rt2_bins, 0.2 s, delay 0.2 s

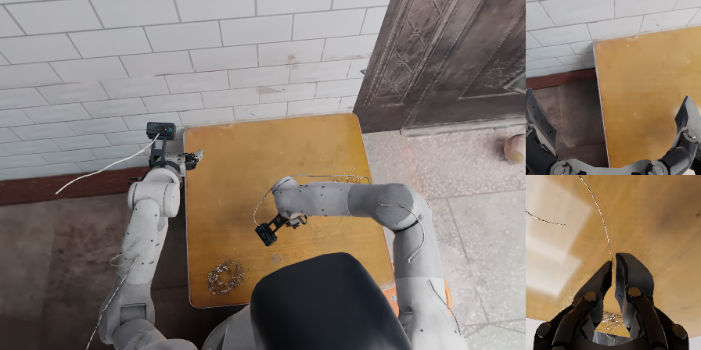R 414 -46 54, 0 0 -100, 87 49 0, 2. L 560 251 358, 81 -11 -58, -14 -99 0, 126. Camera 45 56 1300, 40 -3 -91, -10 -99 -2

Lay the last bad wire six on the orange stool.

0 118 110 129 128 130 134 255 128 128 128 128 128 128 0
